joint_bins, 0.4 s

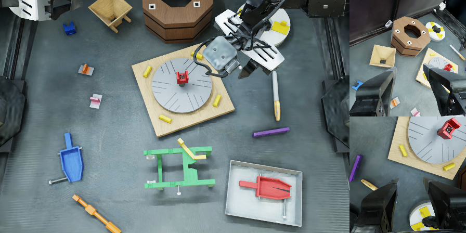R joints -19 -4 26 12 61 -64, 74 -134 124, -13 16 -98, 75 66 1, 41. L joints 31 -41 55 16 18 -41, 178 210 223, 51 -68 -52, -62 -71 33, 46. Camera -247 -8 722, 33 1 -94, 0 -100 0

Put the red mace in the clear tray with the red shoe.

138 147 96 120 127 200 170 154 145 97 96 181 135 188
